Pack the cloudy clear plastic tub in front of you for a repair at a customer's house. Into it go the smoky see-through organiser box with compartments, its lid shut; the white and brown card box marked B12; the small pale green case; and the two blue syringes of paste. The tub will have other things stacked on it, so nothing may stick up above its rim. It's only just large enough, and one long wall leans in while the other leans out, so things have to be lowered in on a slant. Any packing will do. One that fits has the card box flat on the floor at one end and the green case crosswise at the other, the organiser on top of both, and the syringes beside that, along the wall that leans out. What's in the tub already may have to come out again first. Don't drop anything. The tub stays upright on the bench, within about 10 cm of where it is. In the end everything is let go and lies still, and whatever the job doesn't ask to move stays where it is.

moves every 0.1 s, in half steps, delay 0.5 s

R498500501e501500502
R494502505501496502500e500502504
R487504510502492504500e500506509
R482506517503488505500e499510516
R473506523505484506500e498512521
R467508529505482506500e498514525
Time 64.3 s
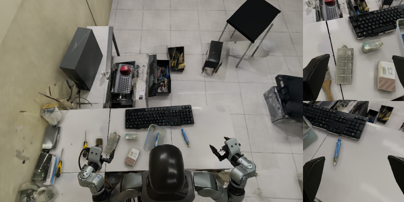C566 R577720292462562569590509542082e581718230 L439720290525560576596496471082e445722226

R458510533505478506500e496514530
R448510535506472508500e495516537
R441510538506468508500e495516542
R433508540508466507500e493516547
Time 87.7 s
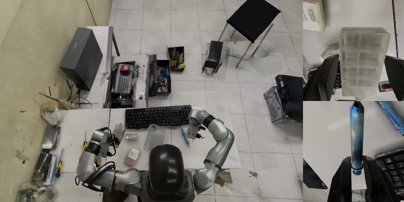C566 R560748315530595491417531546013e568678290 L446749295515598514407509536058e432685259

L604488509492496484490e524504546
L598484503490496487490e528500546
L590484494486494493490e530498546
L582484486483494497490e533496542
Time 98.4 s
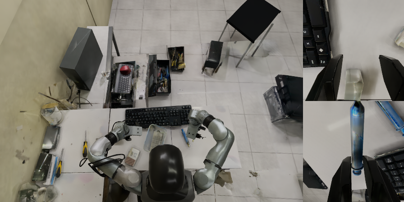C566 R560748315530595491417531546013e568678290 L469761310511599500499500400047e439689276

L389490527507514519500e485506478
L382488513502516523500e487506477
L407488503500512520500e490504483
L451490503501508511500e497500493
L483492506
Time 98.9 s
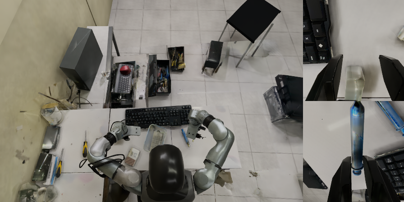C566 R560748315530595491417531546013e568678290 L465762311510600500498500400047e438690275

L495496503
L496498500
L496498502
L496498502
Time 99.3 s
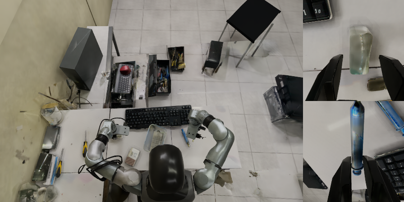C566 R560748315530595491417531546013e568678290 L447761313498600500491500400047e436691271

hold
hold
hold
L495510498500498500508
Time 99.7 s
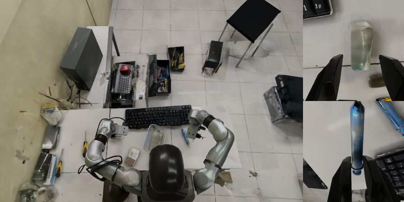C566 R560748315530595491417531546013e568678290 L446761313498600501490500400047e436691271

L494522496500496500508
L495522498500496500505
L500524500
L502528499
L504530498
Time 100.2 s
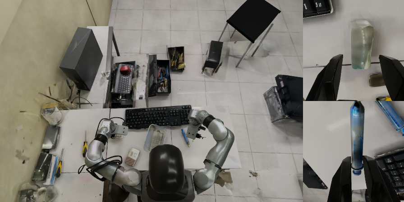C566 R560748315530595491417531546013e568678290 L446761313497600501490501400048e436691271

L502522499
L502516499
L501510497499498498460
L504506498499498498460
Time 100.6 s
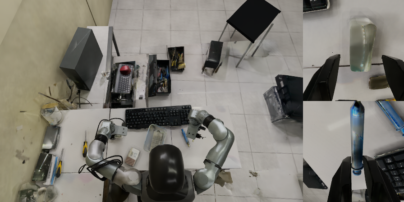C566 R560748315530595491417531546013e568678290 L444764313496600501491501400054e437693272

L504504498499498498460
L505504497499500498468
L505504497499500498468
L505504497499500498468
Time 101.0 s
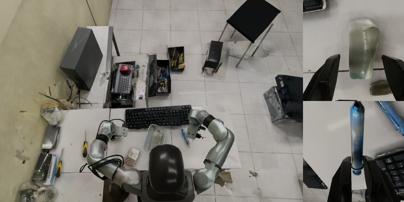C566 R560748315530595491417531546013e568678290 L444768313496600501491501400047e437694273

L505492497
L505480497
L504468498
L500464500
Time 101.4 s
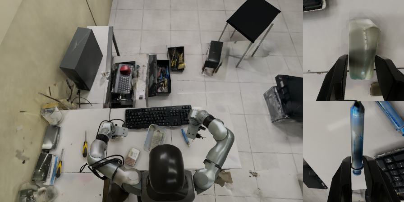C566 R560748315530595491417531546013e568678290 L444768313496600501492501400033e437694273

L501470502
L503468503
L503464505
L500462504
L502462504
